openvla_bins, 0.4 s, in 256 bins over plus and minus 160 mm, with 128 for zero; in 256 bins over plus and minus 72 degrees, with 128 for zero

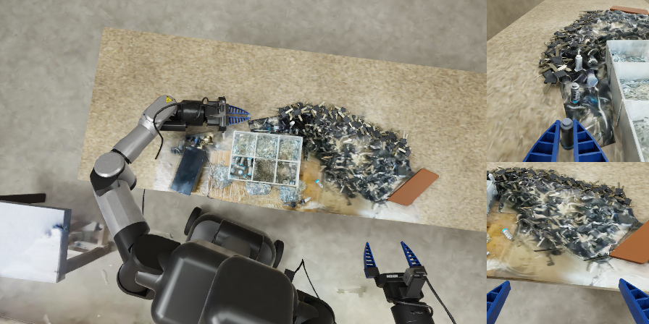R 430 258 843, -3 -77 63, 100 -2 2, 102. L 8 -165 999, 97 2 24, 0 100 -6, 12. Camera 1034, 0 -8 -100

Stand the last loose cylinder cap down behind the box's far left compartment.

128 128 128 128 128 128 255 128 129 140 127 129 127 0
